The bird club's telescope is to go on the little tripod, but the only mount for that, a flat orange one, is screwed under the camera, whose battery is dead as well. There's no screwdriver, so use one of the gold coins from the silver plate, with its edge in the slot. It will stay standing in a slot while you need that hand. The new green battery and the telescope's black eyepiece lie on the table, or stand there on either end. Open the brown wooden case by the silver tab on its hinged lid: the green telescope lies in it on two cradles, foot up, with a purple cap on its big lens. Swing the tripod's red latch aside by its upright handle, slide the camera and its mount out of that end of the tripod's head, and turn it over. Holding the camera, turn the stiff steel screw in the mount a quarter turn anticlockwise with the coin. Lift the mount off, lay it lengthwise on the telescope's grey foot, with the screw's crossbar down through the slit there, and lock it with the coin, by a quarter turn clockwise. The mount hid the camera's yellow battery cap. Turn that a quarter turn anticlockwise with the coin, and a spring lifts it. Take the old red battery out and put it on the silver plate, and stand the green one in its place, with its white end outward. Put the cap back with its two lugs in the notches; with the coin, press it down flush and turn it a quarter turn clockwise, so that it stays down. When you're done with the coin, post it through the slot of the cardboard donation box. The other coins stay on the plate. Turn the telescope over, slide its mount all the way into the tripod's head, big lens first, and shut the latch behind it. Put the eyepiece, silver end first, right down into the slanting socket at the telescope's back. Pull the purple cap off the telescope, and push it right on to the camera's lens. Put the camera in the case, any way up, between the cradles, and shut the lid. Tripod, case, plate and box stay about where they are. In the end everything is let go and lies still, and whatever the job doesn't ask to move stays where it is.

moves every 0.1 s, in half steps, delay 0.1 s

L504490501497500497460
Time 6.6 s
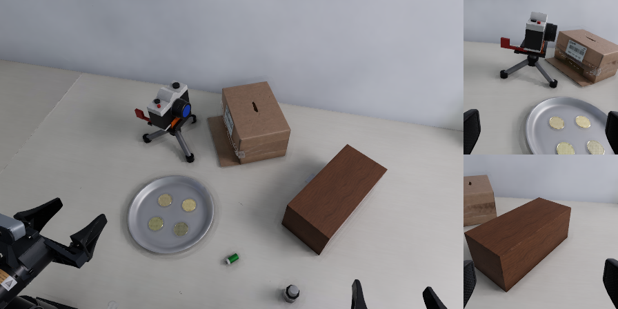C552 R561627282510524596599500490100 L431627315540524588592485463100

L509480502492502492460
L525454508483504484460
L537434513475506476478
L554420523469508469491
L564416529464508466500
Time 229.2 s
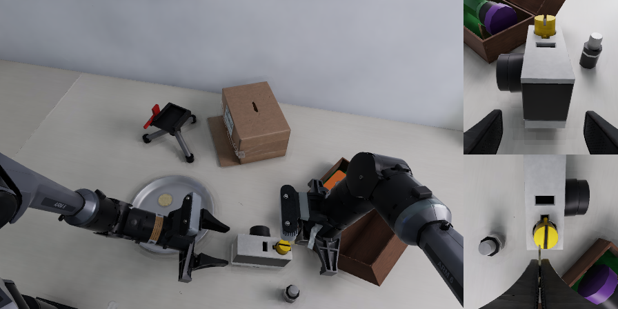C552 R534640305472596500504501600001 L497654310587549496497498400064

L504498493
L504498493
L502498493
L502498493
L503498495
L503498495
L505498495
L505498495
L503498495
L503498495
L503498495
L505498495
L505498495
L503498495
L503498495
L503498495
L503498495
L503498495
L503498497
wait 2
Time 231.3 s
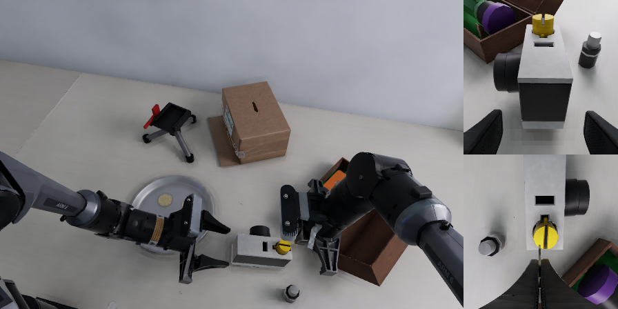C552 R534640305472596500504501600001 L498655309587549496496498400064

hold
L506502498
L510504499
L521510501
L530512502
L528508505
L524506506
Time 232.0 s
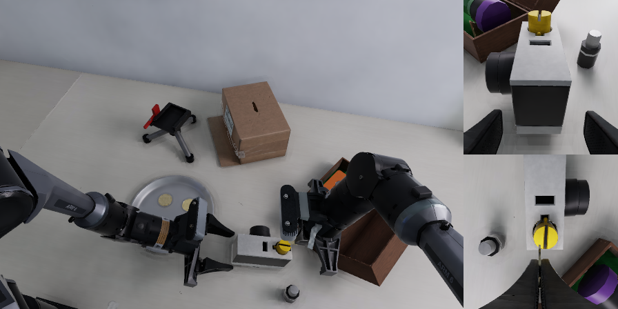C552 R534640305472596500504501600001 L500657308587550495496497400064

L522506504
L520506505503498497500
L520504505
L518502506
L518500506
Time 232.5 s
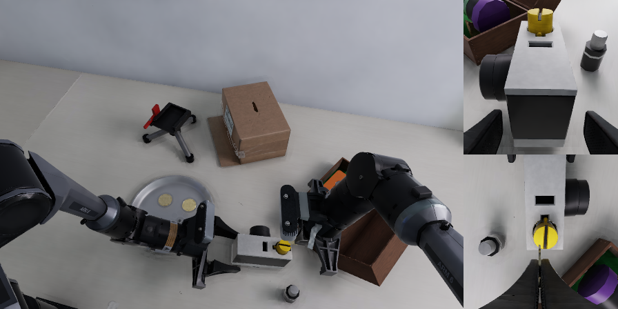C552 R534640305473596500504501600001 L504659308587549496496498400064

L518502506
L514500505
L510498506
L507496504
L507494504
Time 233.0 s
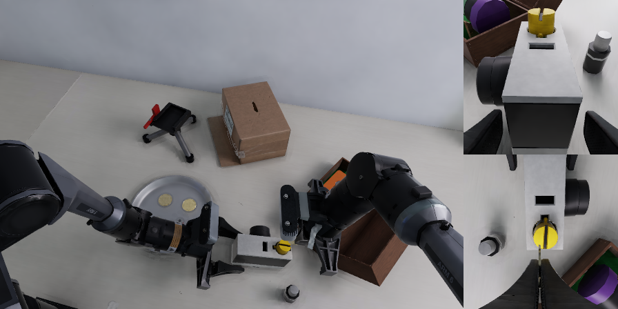C552 R534640305473596500504501600001 L506660308587549496497498400064

L505494505502500499460
L505496505502500499460
L505496505502500499460
L505496505502500499460
L505496505502500499460
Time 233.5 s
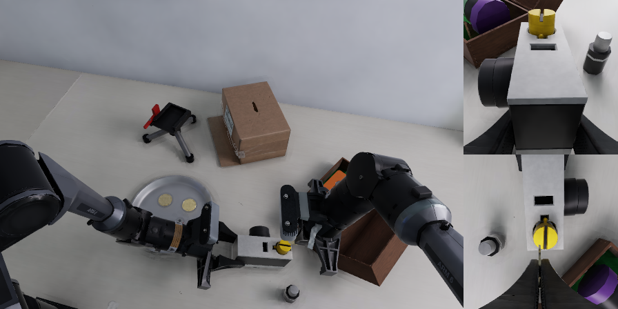C552 R534640305473596500504501600001 L506660308587549496497498400042

L505496505502500499460
L505496505
L505496505
L505496503
L503496503
L501496504
L501496504
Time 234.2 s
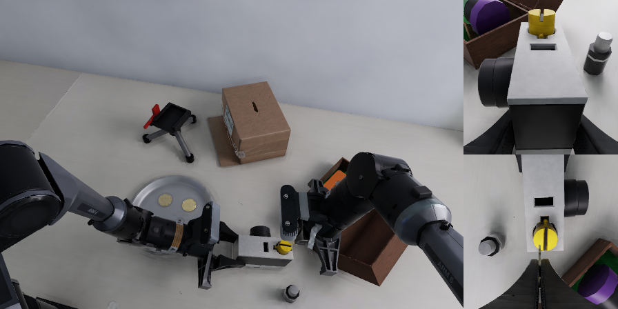C552 R534640305473596500504501600001 L506660309587549496496499400042

L501496504
L501496504
L501496504
L501498504
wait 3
R496502501
R495504503
R489508507500502500500
R489510511
R490508511
R491510513
R491512513502506501500
